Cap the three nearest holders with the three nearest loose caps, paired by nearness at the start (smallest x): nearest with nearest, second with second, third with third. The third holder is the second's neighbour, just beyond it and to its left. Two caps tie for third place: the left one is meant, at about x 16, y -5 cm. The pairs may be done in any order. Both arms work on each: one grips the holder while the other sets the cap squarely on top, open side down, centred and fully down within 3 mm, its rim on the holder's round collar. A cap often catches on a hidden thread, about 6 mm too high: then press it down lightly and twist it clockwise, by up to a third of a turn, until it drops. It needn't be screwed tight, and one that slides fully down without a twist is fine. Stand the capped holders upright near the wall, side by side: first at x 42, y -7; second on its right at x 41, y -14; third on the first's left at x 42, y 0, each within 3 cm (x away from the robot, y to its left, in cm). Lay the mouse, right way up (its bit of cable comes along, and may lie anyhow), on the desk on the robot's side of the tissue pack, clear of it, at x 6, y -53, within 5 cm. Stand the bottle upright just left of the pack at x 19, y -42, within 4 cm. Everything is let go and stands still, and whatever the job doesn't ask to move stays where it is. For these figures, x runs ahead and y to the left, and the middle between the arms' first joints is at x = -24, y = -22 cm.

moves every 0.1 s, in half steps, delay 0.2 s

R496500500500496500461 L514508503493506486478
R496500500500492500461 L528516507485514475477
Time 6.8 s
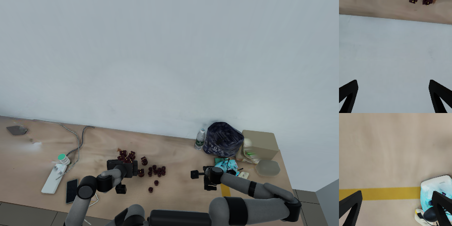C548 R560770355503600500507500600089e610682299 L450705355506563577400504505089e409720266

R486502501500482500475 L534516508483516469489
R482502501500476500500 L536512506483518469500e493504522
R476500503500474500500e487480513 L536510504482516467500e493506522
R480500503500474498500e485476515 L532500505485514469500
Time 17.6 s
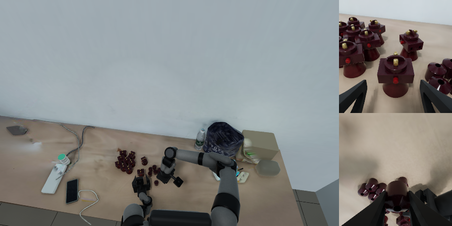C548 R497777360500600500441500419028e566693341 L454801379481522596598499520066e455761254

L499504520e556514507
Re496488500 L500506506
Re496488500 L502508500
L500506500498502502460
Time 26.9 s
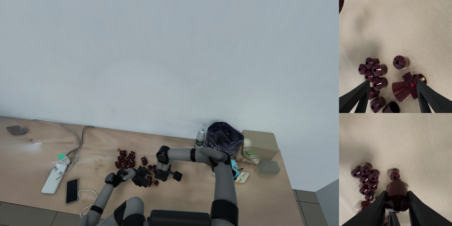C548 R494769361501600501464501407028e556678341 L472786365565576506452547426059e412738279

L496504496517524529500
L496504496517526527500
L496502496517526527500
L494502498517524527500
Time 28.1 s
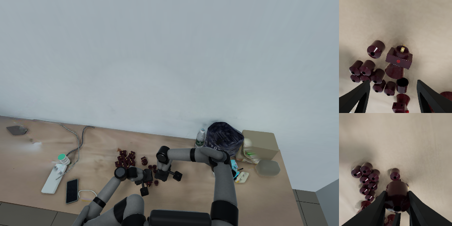C548 R494769361501600501464501407028e556677340 L467787364518597517404521482059e409732286

L496500502519524525500
L496498500519524527500e541562484
L500498500511514516500e541562482
L510498506e520528491
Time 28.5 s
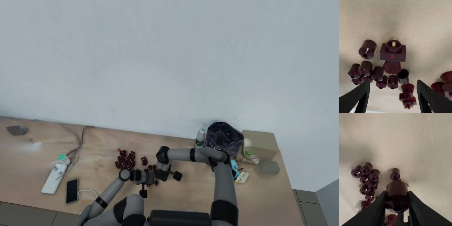C548 R494769361501600501464501407028e556677340 L466787364504596528400503502059e410733286

L502498506
L498498504
hold
hold
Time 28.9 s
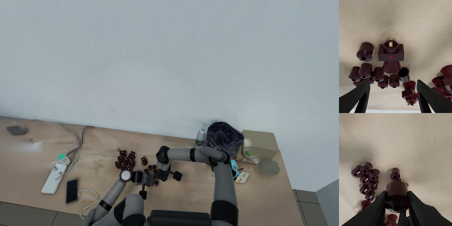C548 R493769361501600501464501407028e556677340 L467787364502595530400500506059e414740285

L500508506
L502518506
L506540510502498498500
L505556516
L507558516502498498500
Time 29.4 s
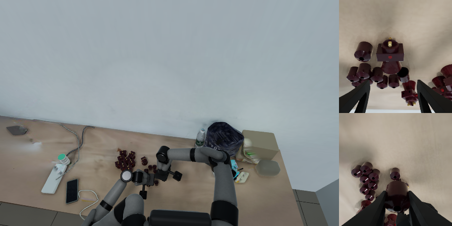C548 R493769361501600501464501407028e556677340 L467789366501595532400499506059e416741285

L507550516e544542494
L507540514
L508536510
L504524506
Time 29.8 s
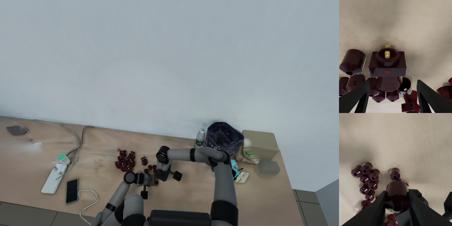C548 R493769361501600501464501407028e556677340 L467800369500594534400499504059e422748284

L502518502
L504508502
L504504500
L502502500500500500460
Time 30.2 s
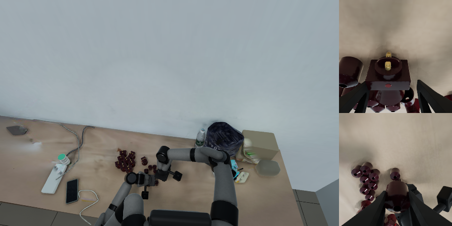C548 R493769361501600501464501407028e556677340 L467804370501594534400499504059e425751284

L502502500500500500460
L502502498500500500460
L504502498498500498460
L502502498498500500460
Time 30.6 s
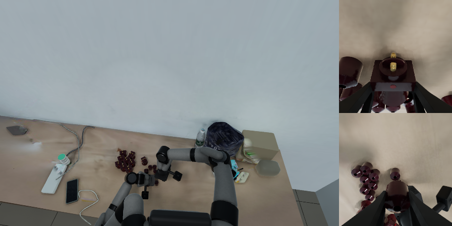C548 R493769361501600501464501407028e556677340 L467804370501594534400499504047e425751284

L502494498
L502484500
L502460502
L498442506
